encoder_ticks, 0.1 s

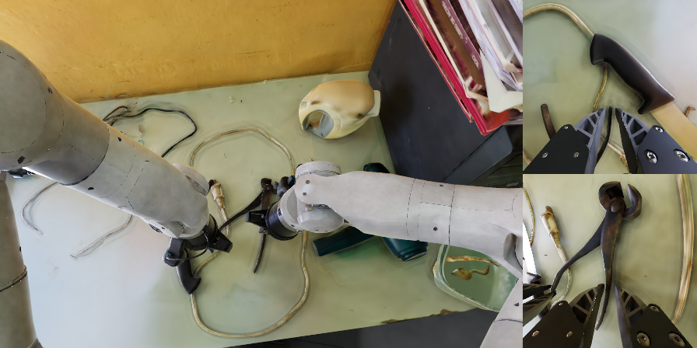R joints -5 -52 -27 -108 154 16 -42, 312 -12 19, -1 35 -94, 8 -94 -35, 18. L joints 148 83 -107 -118 20 -11 -12, 280 111 24, -3 -6 -100, 40 91 -6, 17. Camera 112 -20 799, 40 4 -91, 9 -100 0
1986,1451,1745,822,3799,2232,1575,18,3731,2989,830,703,2279,1917,1915,17

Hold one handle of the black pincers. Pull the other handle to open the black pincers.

1986,1452,1742,821,3797,2229,1572,23,3733,2991,829,700,2281,1915,1916,18
